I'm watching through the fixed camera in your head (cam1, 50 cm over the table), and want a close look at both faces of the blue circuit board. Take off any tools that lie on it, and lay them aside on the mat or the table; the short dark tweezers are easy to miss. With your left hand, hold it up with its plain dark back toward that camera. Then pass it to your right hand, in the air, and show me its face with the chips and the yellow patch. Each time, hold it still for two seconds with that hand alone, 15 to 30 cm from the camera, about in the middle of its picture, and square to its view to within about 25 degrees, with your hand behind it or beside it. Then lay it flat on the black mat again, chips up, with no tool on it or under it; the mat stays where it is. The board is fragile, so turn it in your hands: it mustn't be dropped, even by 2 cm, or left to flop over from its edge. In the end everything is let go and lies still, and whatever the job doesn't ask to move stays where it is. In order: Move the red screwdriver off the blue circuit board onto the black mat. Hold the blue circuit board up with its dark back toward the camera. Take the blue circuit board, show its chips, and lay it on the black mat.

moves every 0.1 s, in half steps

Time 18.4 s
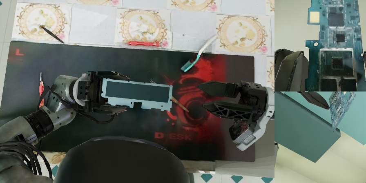C580 R528621272401499516492417445073e577616220 L499618269575436483510485598045e436633245

hold
hold
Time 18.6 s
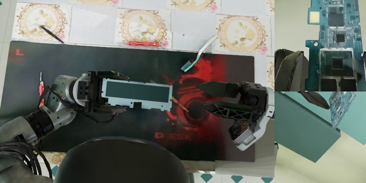C580 R528621272401499516492417445073e577616220 L499618269575436483510485598045e436633245

hold
hold
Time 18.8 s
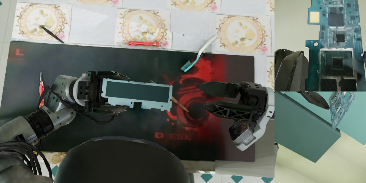C580 R527621271401499516492417445073e577616220 L499618269575436483510485598045e436633245

hold
hold
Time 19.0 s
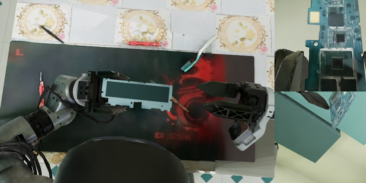C580 R527621271401499516492417445073e577616220 L499618269575436483510485598045e436633245

hold
hold
